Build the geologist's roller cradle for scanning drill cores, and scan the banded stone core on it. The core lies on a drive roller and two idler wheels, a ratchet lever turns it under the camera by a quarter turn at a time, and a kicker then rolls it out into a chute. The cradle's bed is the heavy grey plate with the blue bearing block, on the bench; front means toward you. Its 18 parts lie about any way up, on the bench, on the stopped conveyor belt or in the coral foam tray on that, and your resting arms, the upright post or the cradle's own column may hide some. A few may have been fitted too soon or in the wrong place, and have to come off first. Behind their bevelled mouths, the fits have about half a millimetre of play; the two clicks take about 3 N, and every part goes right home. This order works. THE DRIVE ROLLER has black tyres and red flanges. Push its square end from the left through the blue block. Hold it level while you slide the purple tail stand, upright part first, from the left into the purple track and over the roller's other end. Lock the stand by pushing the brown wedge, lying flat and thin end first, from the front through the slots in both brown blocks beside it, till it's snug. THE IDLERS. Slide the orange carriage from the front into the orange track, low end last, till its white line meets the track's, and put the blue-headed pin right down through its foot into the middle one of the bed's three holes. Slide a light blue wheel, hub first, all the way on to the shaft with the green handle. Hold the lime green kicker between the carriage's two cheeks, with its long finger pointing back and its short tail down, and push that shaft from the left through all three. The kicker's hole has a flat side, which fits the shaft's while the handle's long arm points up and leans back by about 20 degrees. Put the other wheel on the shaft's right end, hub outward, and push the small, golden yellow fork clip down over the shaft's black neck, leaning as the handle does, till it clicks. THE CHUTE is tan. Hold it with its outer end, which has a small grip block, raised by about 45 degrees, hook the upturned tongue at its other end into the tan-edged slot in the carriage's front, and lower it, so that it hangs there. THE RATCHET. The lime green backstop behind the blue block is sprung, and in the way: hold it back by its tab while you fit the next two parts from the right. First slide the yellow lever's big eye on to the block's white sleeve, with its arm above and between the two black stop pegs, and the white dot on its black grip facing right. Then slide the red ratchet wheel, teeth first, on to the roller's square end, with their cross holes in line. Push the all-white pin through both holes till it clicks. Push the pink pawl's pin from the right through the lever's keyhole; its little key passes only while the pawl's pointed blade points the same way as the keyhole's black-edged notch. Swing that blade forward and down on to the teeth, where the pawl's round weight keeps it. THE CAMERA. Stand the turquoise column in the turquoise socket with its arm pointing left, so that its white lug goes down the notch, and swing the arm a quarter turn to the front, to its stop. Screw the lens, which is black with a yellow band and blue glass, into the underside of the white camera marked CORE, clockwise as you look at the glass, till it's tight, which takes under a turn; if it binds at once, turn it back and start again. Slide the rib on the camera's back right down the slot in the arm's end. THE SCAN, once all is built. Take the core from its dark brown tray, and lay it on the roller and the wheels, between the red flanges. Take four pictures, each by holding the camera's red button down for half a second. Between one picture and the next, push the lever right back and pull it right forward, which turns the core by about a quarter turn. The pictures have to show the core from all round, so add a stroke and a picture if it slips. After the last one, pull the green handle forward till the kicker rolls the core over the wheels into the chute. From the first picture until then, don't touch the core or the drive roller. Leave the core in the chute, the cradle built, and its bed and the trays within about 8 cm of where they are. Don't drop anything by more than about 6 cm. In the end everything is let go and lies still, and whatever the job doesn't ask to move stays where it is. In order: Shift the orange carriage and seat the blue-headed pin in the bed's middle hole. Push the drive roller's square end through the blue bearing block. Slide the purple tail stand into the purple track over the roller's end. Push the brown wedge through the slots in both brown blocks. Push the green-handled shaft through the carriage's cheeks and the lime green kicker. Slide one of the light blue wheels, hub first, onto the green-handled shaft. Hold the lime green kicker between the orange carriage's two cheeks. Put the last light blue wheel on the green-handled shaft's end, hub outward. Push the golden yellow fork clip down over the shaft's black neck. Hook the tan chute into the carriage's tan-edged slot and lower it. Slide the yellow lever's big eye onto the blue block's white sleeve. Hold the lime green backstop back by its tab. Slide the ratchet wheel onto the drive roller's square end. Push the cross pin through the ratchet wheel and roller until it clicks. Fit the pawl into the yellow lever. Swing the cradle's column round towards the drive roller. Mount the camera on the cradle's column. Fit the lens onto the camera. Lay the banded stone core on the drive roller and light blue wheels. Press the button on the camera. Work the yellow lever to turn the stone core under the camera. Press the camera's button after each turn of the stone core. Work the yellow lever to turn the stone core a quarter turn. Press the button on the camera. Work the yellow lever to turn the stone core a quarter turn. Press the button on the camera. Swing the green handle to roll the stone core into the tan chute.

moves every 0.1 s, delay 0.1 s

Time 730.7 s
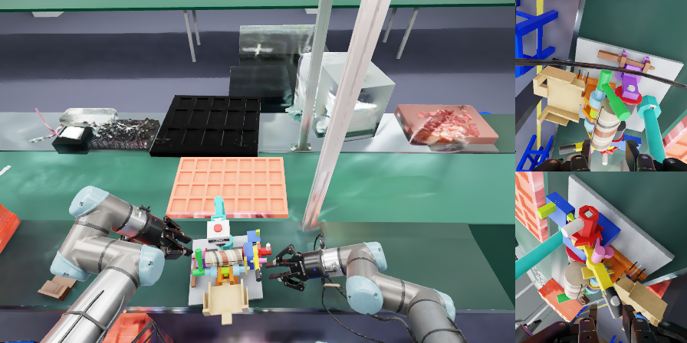C547 R509705340412548506530563429030 L450689351559580507471513595041

R504495501 L495523506500500492500
R504495501 L496523506500500492500
R504495501 L496523506500500492500
R503496501 L497518505500500494500
R503495501 L499518504500500495500
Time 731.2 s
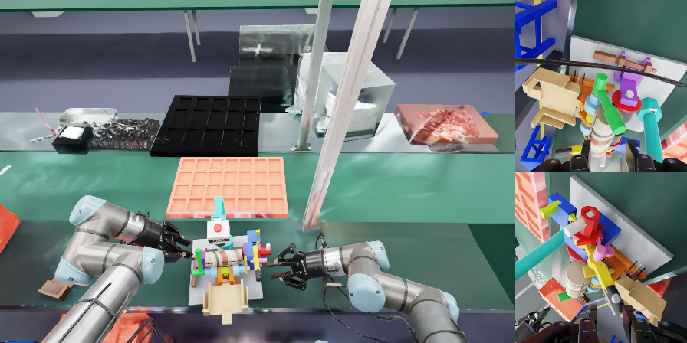C547 R510704340412548506530563429030 L449696352565575508472515595041

R503495500 L500517503499500496500
R504495500 L502517503499500496500
R504495501 L503516503499500496500
R504495501 L503516503500500497500
R504495501 L503514503500500497500
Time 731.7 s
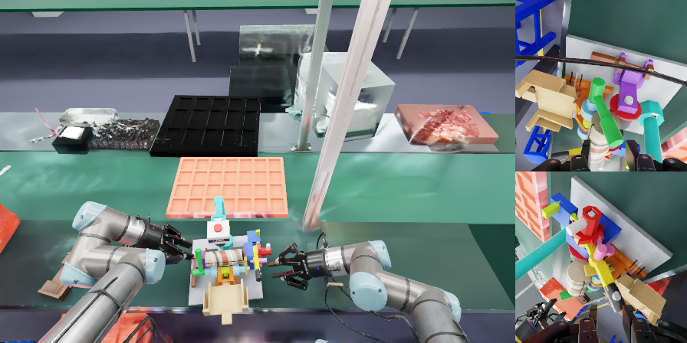C547 R511703340412548506530563429030 L449701353569572507472517595041

R503495501 L503513503
R503496501 L502511502
R503496501 L503509502
R503496501 L504508501
R503496501 L505507501
